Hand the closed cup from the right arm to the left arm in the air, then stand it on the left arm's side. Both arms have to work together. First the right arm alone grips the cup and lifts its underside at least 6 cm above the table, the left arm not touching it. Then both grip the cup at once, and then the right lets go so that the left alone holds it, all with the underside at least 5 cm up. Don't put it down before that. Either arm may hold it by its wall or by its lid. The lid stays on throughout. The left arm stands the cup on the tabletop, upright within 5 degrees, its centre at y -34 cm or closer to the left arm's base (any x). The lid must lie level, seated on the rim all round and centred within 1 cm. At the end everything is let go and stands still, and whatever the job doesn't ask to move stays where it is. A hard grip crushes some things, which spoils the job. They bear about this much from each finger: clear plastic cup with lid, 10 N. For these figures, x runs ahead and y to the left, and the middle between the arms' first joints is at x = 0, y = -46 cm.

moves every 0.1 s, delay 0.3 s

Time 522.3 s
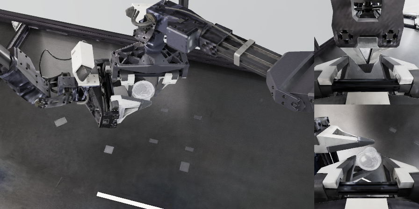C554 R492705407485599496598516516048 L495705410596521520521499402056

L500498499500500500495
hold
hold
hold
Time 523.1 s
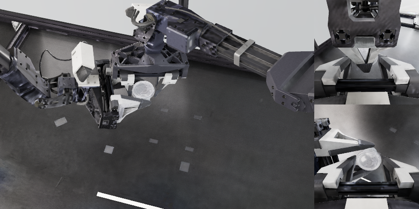C554 R492705407485599496598516516048 L495705409595522520521499402049

hold
R501501499500500500511
R501501500500500500511
R501501500500500500507
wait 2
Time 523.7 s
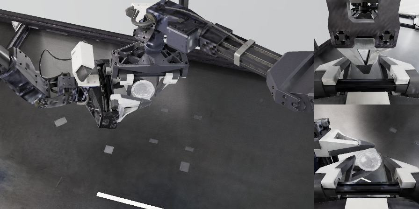C554 R492705407484599497597516516055 L495704409596522520521499402049

hold
R504489500
R506475501
R511464502 L492503502
R514458505 L484503504
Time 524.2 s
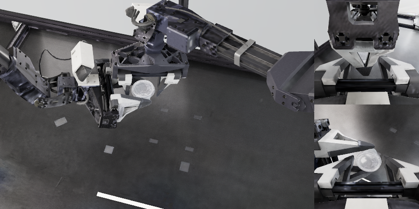C554 R492705407485599496598516516058 L495704409596521520521499402049

R515465507 L482503504499499500500
R514473507 L473505509499497500500
R512480506 L464508511499497500500
R511483505 L463510511499497500500
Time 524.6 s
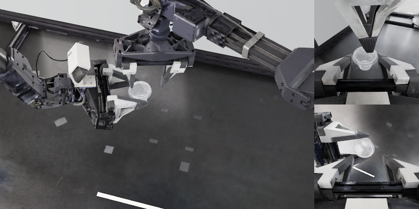C554 R496694407485599496598515516058 L492704409596521519520500402049

R507489505 L463514512499496500500
R503494504 L462518511499496501500
R501497503 L461523510499496501500
R500498503 L465532509499496502500
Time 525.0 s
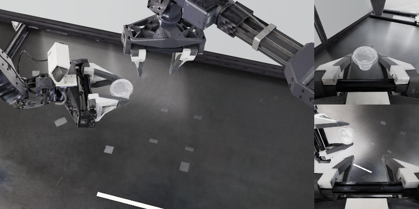C554 R500688408485599496598515516058 L482706412595520522523499403049

R500498503 L469538508499496502500
R500499502 L476536506499496502500
L482533503499496502500
L487531502499496502500
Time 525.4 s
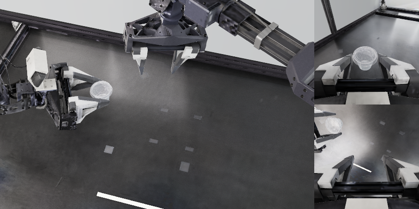C554 R500687408485599496598515516058 L472711415595519526526500404049

L491524501499498502500
L494517499
L497511499
L497508500
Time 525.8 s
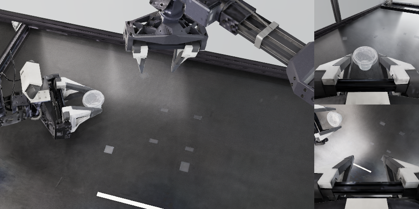C554 R500687408485599496597516516058 L466721417594519530531499405049

L497506500
L496505499
L497505499499500502512
L496505499499500502512
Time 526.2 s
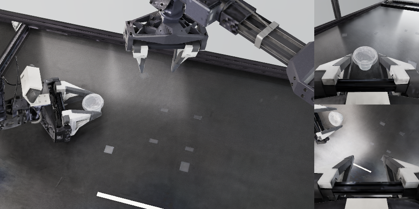C554 R500687409484599497597516516058 L466725416593519530531500405049

L496505499499500502507
L497503499
L498502500
L498502500
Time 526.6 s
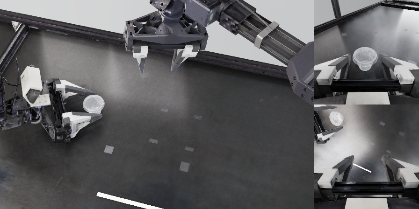C554 R500687409484599497597516516058 L466725416593519530531500405059

L495492499
L492482498
L489472498
L488470498
L489472498
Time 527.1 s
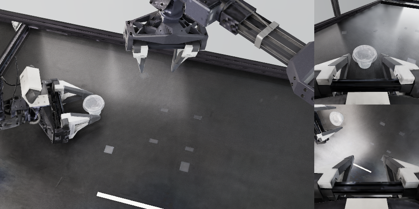C554 R500687409484599497597516516058 L464725416593521530531500405059

L491477498
L494486499
L496488500
L495489500
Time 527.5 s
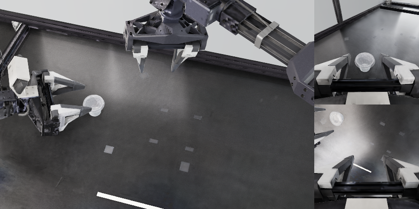C554 R500687409484599497597516516058 L461715415593521530531499405059

L496488500
L496490500
L497490500
L497491500
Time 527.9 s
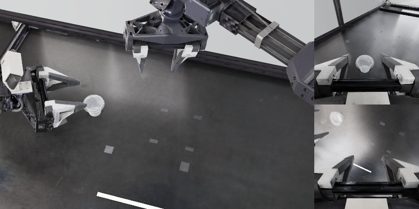C554 R500687409484599497597516516058 L459712414593521530531499405059

L497491500
L498493500
L499496501
L500498501
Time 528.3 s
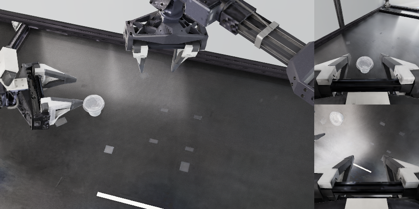C554 R500687409484599497597516516058 L457709414593521530531499405059

hold
L501498501
L501498501
hold
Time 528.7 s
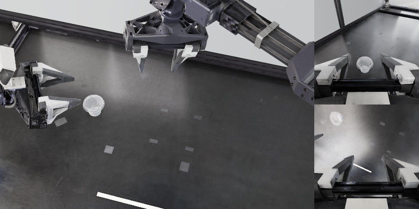C554 R500687409484599497597516516058 L456708413593521530531499405059

hold
hold
hold
hold
hold
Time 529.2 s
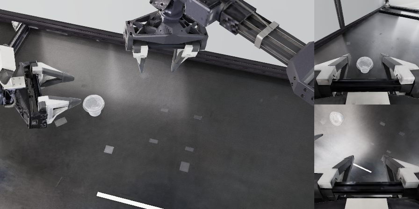C554 R500687409484599497597516516058 L456707413593521530531499405059

hold
hold
hold
hold
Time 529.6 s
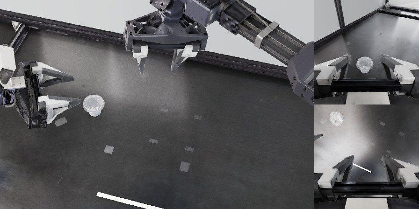C554 R500687409484599497597516516058 L456707414593521530531499405059

hold
hold
hold
hold
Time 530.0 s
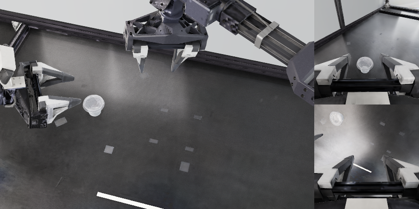C554 R500687409484599497597516516058 L456707414593521530531499405059

done
